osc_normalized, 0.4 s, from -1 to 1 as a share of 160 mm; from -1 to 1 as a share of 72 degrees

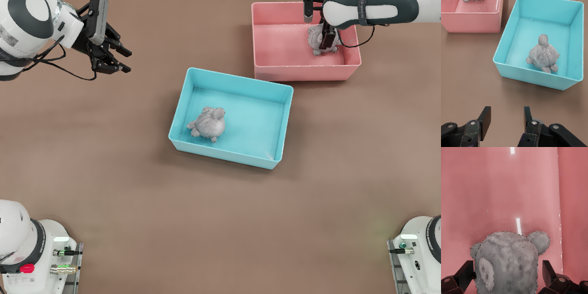R 658 -305 44, 1 0 -100, 100 -8 1, 86. L 451 282 222, 0 -57 -82, -100 -1 0, 43. Camera -91 27 1040, 34 1 -94, -1 -100 -1

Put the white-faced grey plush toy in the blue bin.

[0.002, 0.002, -0.002, 0.000, 0.004, -0.001, -0.16, 0.028, -0.036, -0.013, -0.012, 0.000, 0.001, 0.93]
